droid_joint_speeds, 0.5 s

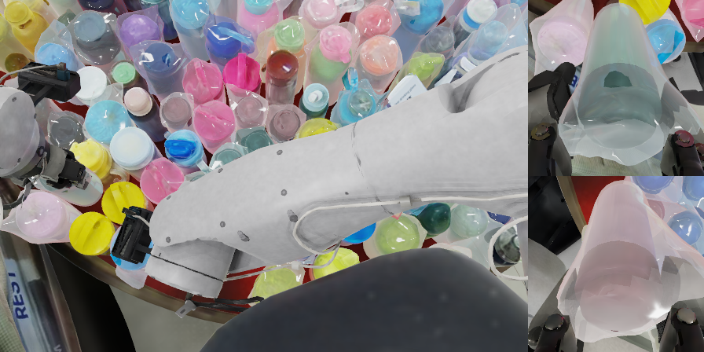R joints 43 -96 -30 -102 53 30 52, 265 64 264, 0 0 -100, 81 -59 0, 55. L joints 122 68 -110 -95 -51 -6 -53, 430 234 315, 0 0 -100, -52 -85 0, 55. Camera 194 21 1049, 20 -7 -98, -31 -95 0

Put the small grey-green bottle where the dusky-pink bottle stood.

[-0.28, -0.32, 0.00, 0.35, -0.08, 0.09, -0.01, 0.88, 0.06, 0.00, 0.01, 0.13, -0.13, 0.11, -0.05, 0.88]
